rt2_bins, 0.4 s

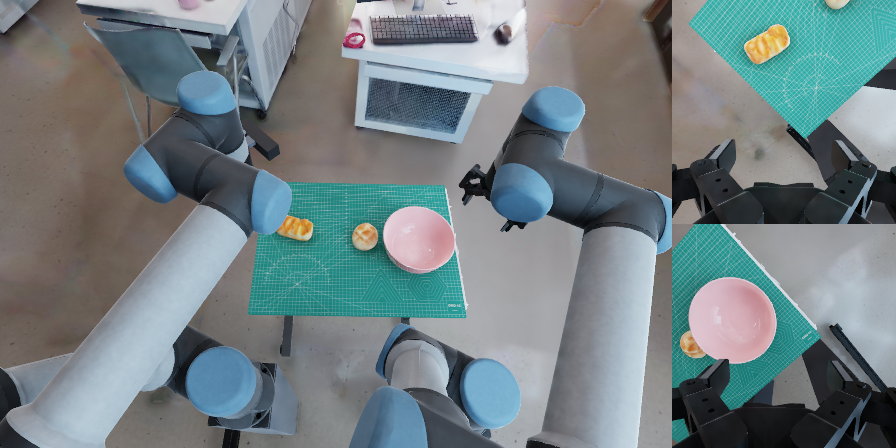R 331 -260 350, 1 -3 -100, -67 -74 1, 85. L 334 242 345, 1 -1 -100, -69 -73 1, 85. Camera -94 49 1002, 51 0 -86, 4 -100 2

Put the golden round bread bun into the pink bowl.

0 145 135 115 128 129 107 0 128 128 128 128 128 128 0
